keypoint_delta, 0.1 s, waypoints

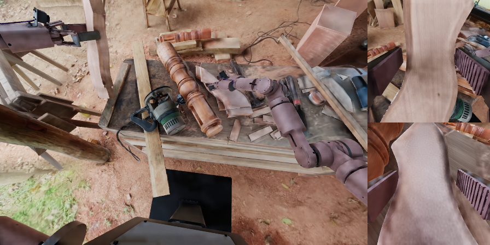R 113 674 522, -43 67 61, 82 1 57, 69. L -291 285 421, 69 39 60, 70 -16 -70, 66. Camera 740, -6 92 39, 100 7 0

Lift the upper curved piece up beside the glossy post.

R514474483505453539436454497 L488563418507488428596490388
